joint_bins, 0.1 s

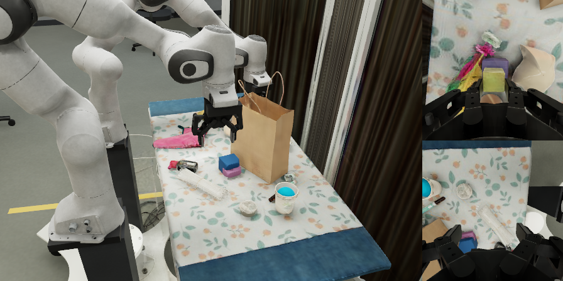R joints 11 -29 -9 -154 -5 125 48, 371 -238 260, 0 0 -100, -100 -6 0, 85. L joints 34 36 -38 -110 31 135 6, 620 228 89, 0 0 -100, -95 -30 0, 35. Camera 200 -1069 818, 15 82 -55, 98 -18 0

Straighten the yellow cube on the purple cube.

128 128 128 128 128 128 128 255 128 128 128 128 128 128 128 151
